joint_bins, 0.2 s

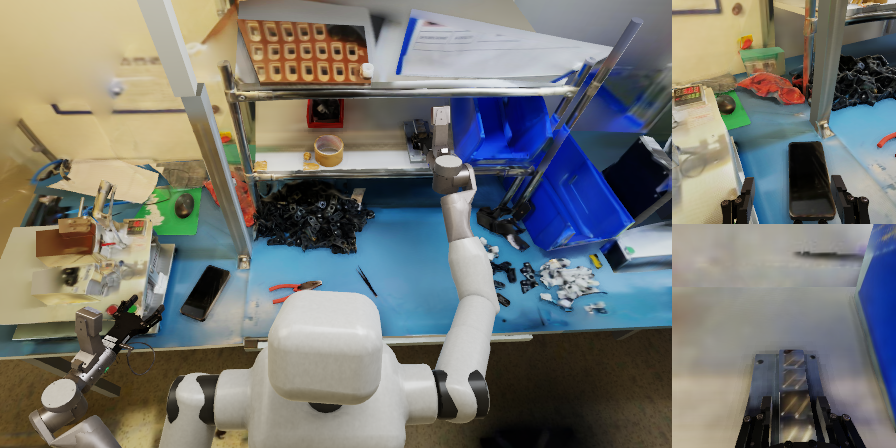R joints 61 29 -29 -65 43 45 -9, 758 -306 284, 93 4 -37, 4 -100 0, 42. L joints 50 16 -71 -122 -38 20 -66, 258 450 193, 90 -34 -27, -35 -94 -1, 70. Camera -140 -3 1133, 56 -2 -83, -2 -100 1

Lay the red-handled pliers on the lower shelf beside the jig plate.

127 128 128 127 128 127 128 168 128 128 128 128 128 128 128 255
